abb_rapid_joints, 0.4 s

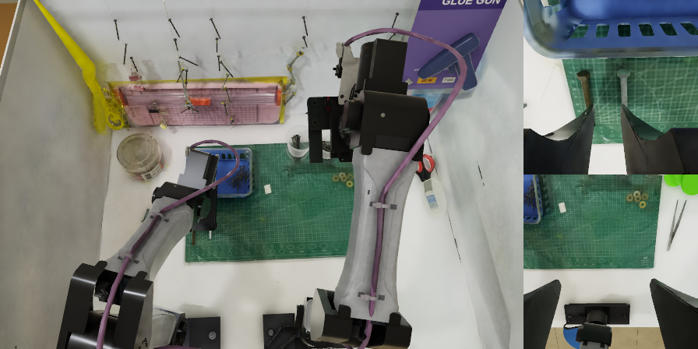R joints -10 86 110 -87 -5 -9, 275 -190 307, 45 0 -89, 0 -100 -1, 87. L joints -17 83 44 -35 -5 -12, 241 85 36, 29 1 -96, -6 -100 -3, 25. Camera -26 -32 920, 40 -3 -92, -5 -100 1
T_ROB_R: MoveAbsJ [-10.3,85.8,109.7,-87.5,-5.0,-9.1], vmax, fine, tool0;
T_ROB_R: g_MoveTo 87.0;
T_ROB_L: MoveAbsJ [-16.8,82.5,43.7,-35.1,-5.2,-12.3], vmax, fine, tool0;
T_ROB_L: g_MoveTo 24.9;

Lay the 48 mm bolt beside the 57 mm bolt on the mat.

T_ROB_L: MoveAbsJ [3.9,86.0,51.9,-49.3,4.6,33.4], vmax, fine, tool0;
T_ROB_L: g_MoveTo 64.7;
